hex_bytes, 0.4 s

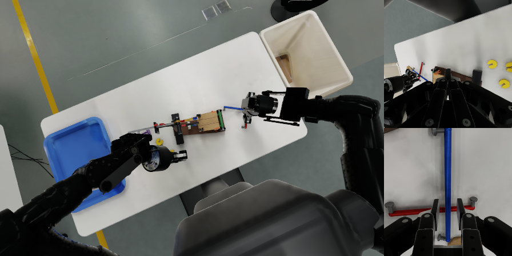R 249 882 197, 2 99 16, 13 -16 98, 26. L -31 688 -23, 51 86 -2, -84 50 -19, 0. Camera 926, 0 99 12, 100 0 0

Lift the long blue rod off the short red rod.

7FC7FD87F800800800B21800800800800800800FFF
